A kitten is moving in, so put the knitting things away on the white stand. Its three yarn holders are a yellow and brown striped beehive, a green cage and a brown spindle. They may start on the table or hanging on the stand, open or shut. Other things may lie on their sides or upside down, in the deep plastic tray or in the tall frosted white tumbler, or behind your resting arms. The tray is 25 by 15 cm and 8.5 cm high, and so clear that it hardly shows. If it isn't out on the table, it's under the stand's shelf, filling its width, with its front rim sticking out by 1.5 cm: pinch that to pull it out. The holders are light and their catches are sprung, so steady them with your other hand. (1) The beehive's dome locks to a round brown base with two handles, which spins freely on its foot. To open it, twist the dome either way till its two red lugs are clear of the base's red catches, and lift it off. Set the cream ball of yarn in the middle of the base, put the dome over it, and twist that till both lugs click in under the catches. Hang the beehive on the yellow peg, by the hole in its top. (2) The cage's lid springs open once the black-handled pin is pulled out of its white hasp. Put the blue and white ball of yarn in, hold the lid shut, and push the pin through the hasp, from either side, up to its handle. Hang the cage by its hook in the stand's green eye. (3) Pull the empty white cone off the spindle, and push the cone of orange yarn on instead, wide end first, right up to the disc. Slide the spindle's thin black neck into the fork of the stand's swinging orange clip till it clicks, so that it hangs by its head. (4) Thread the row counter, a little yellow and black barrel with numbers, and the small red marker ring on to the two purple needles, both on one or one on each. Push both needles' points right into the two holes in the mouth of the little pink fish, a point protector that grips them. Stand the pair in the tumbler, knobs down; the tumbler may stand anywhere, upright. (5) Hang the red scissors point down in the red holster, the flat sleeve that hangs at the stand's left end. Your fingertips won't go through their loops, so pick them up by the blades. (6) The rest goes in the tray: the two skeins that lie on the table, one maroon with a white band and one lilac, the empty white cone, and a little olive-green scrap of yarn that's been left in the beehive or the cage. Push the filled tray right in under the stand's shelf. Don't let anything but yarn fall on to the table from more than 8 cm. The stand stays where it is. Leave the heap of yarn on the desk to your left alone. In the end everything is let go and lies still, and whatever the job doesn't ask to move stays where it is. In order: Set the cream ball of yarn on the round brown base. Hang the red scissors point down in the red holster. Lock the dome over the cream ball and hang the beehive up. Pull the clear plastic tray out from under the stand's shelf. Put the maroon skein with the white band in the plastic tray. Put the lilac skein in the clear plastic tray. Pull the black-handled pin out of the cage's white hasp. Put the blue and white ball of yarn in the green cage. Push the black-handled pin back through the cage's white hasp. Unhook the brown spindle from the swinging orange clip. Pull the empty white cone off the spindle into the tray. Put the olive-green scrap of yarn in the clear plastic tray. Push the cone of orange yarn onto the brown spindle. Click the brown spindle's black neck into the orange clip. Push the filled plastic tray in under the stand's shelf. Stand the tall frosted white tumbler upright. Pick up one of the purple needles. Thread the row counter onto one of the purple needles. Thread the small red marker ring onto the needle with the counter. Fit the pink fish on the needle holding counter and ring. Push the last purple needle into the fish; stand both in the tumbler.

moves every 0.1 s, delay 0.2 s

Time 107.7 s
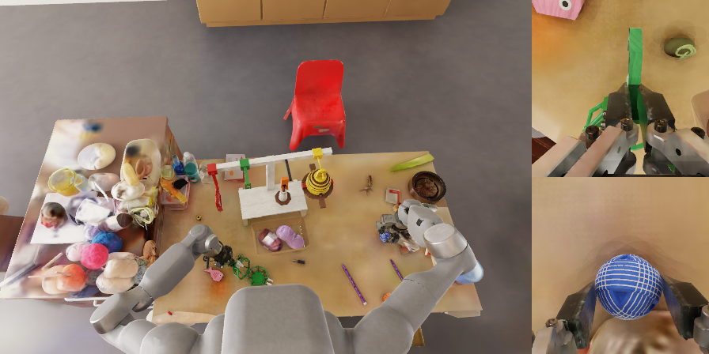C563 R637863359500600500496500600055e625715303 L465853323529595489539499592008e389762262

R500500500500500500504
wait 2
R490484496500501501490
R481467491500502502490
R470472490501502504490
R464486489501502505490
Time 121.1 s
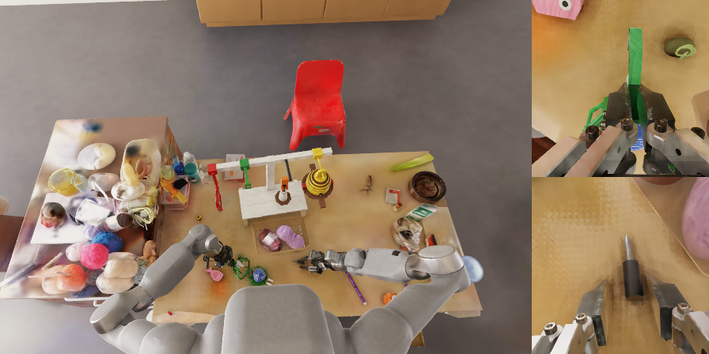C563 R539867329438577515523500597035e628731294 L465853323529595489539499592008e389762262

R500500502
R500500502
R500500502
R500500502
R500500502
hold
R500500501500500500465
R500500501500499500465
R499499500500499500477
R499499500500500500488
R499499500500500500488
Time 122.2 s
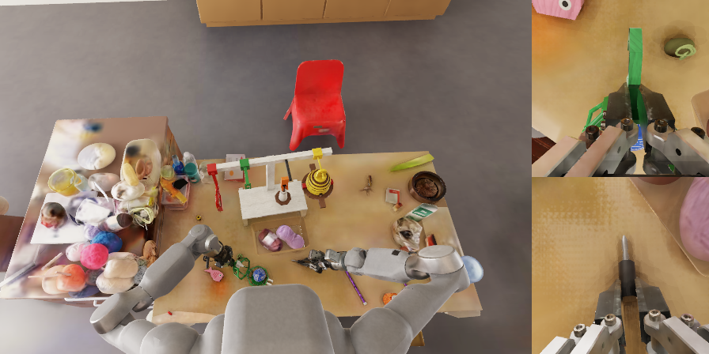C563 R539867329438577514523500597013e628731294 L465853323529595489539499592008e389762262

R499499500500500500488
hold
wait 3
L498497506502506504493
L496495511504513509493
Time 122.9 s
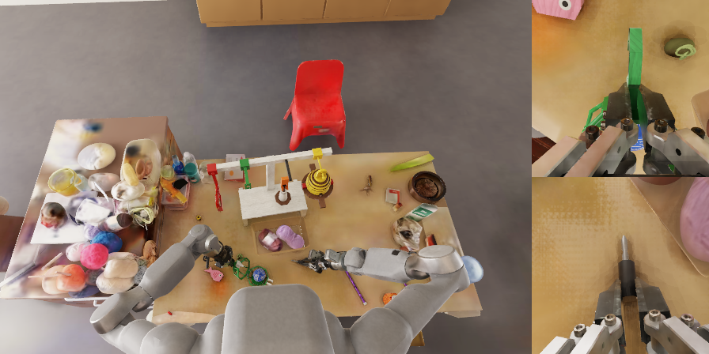C563 R539867329438577514523500597013e627731294 L465853323529595489539499592008e390762263

L498493514505516510493
L499493512506516510493
R495486498 L500494511506516508493
R491472496500498501490 L501495509505516507493e500487524
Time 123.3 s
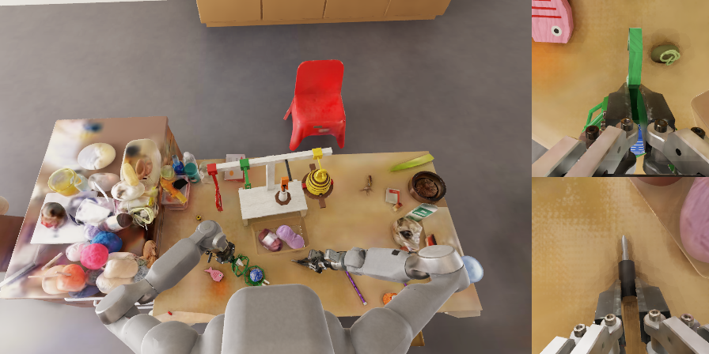C563 R539867329438577515523500597013e628730294 L463851328514599492557499582008e392761270

R492474497 L500496506503510505493e497484521
R487486495502498501490 L500496508504512504493
R480493490502497502490 L499497510505517505493
R474493486501496503490e499508498 L503496510504519504493
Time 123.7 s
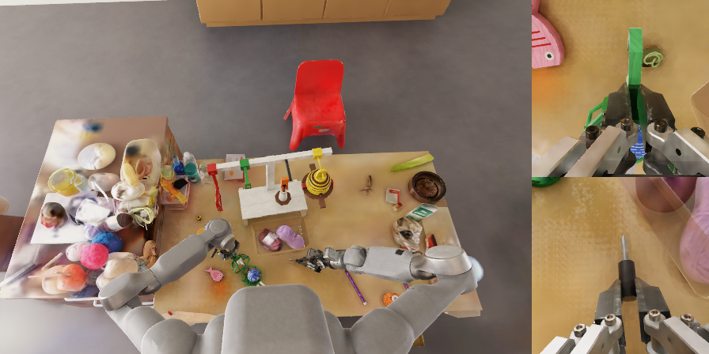C563 R534858328436576514520499598013e630728292 L463849333504600497574499567008e393757278

R474494486501496502490e498510498 L505496508504519503493e501485520
R473494487501497502490 L504497508504519503493e499482520
R473494487502497503490 L502497507504519504493
R473494486502496503490 L504498506505518503493
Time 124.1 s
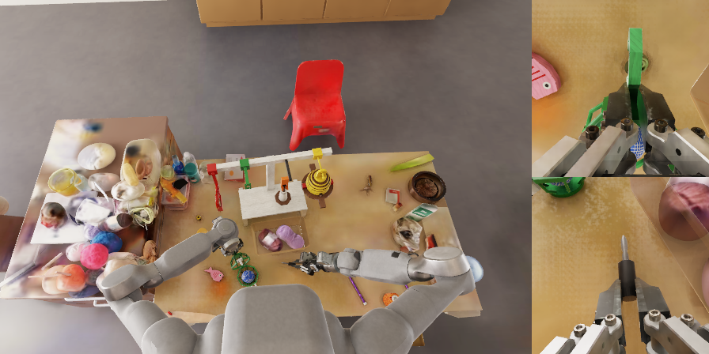C563 R525856324434574513516497599013e629730293 L466848336500600502588499547008e394754283

R473494486501496502490 L507498504505519501493
R473494487501496502490 L507499501504519501493e498488509
R473494487502496503490e495511501 L506499501504519502493e497487509
R474495487502496503490e495513499 L504499500507518502493
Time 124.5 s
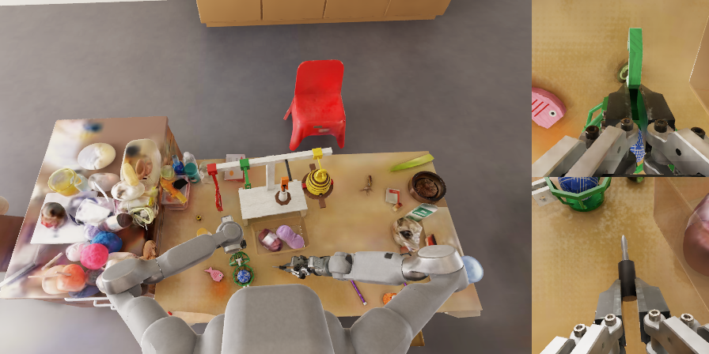C563 R514853320431572511511495599013e627732294 L469847338500600509598498521008e393750287

R474494486501497502490 L505499498509516501493
R473494487501497502490 L502500493513510501493
R472493487501496503490 L500501491517504501493
R474494487501496503490 L500504485517501501493
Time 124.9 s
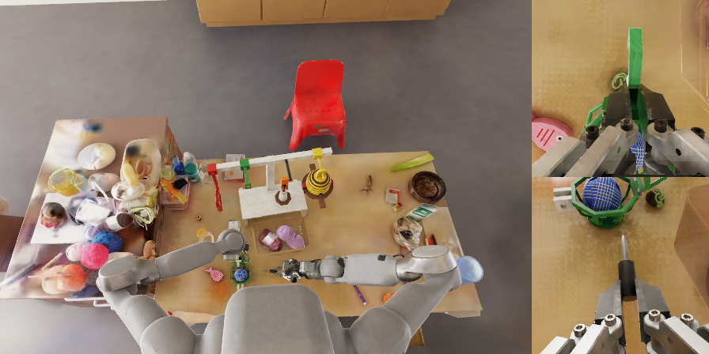C563 R504851315429569510507493599013e624736296 L471845341501597526600499499008e391748286

R476494489502496502490 L500505484514501501493
R484497491e496509499 L500506484508501500493
R486497493501498501490e497509497 L500508485506500500493
R488498493 L499508487507500500493
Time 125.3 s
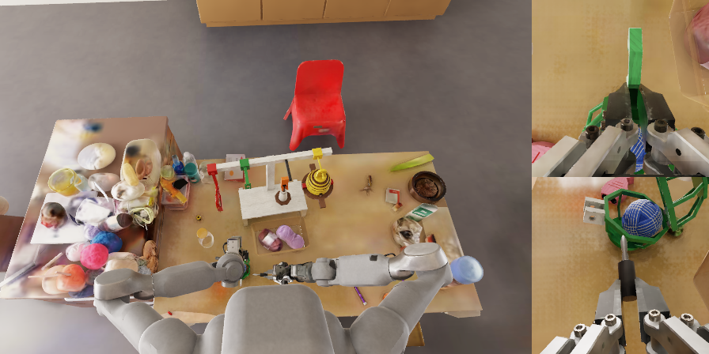C563 R495849312426567508502490599013e621739298 L471844339502588548600499498008e388750279

R488497494500499502490 L499508487506500500493
R490497494 L499507488504500501493
R492499496501499501490 L499506490503500501493
R494499497 L499505492
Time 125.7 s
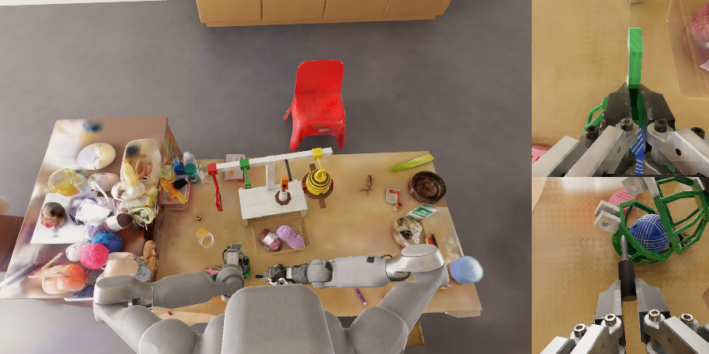C563 R491848310425566508501490599013e620741298 L471845337501582557600499499008e388752276

R497500498 L499507492503500500493
R499500498 L499507493506500500493
L498509491505500501493
L498510491504500501493
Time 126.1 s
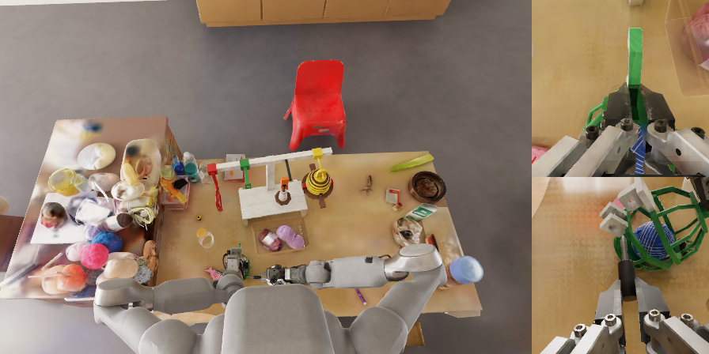C563 R490847309425566508500489599013e619742298 L471846336502577563600499498008e388754274

L499508493e501507490
L498506494e500505492
L498503497
L498503497
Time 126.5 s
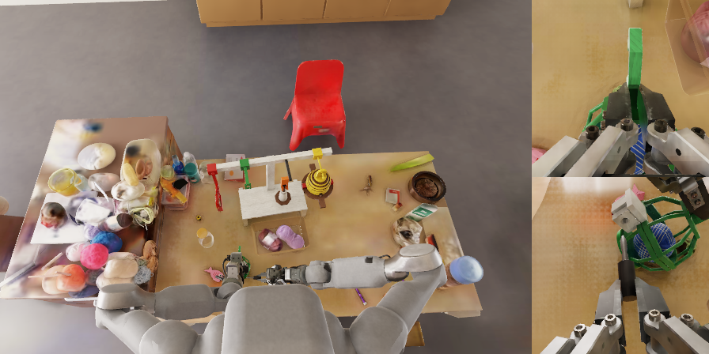C563 R490847309425566507500489599013e619742298 L471847335502574567600499498008e388756271

L498503497
L498503497
L499503497
L499503497
L499503497
L499503497
L499503497
L498503497
L499503497
R494500502 L499503497
R488501504500501500490 L499503497
R489501504 L499503497
R493501502 L498503497
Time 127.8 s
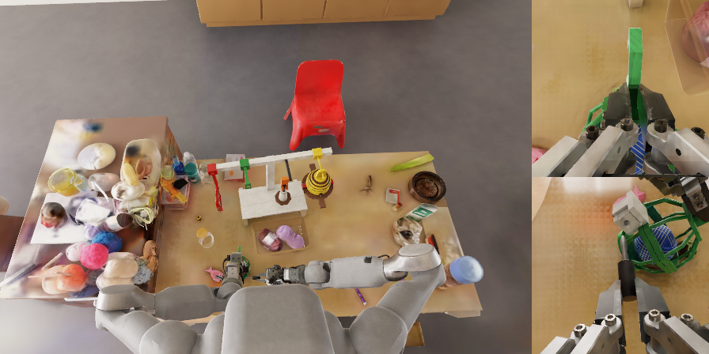C563 R487847310425565508501489599013e618743299 L471847335502574567600499498008e388756271

R495501501 L498503497
R495501501 L499503497
R493501501 L499503497
R491501501 L499503497
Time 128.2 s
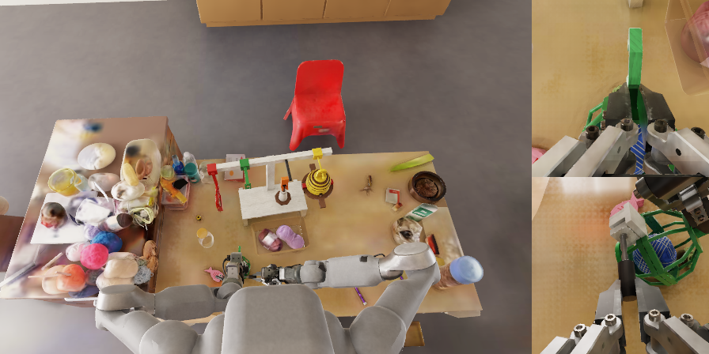C563 R484847310425565508501489599013e615745300 L471847335502574567600499498008e388756271

R489501501 L499503497
R490501500 L498503497
R492501500e496507498 L498503497
R495501500e499506497 L499503497
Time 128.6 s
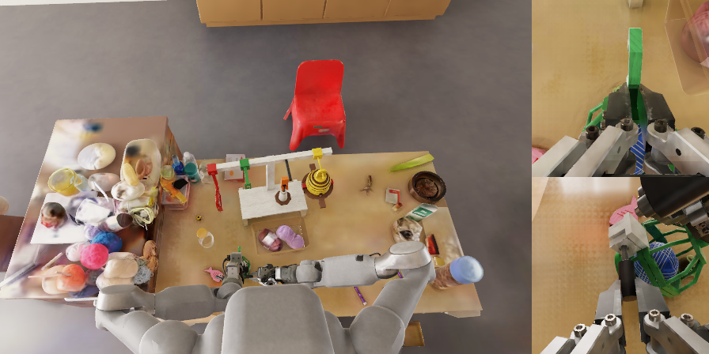C563 R481847310425566508501489599013e613746301 L471847335502574567600499498008e388756271

R496501500 L499503497
R495501500 L499503497
R494501500 L499503497
R495501500 L499503497
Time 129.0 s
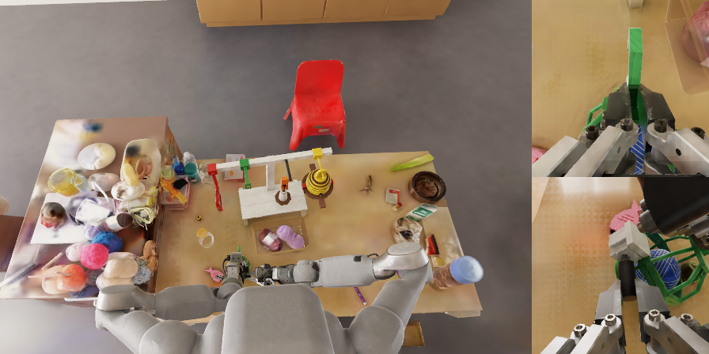C563 R478847310425565508501489599013e612748301 L471847335502574567600499498008e388756271

R495501500 L499503497
R497501500 L499503497
R498501500 L500503497
L500503497
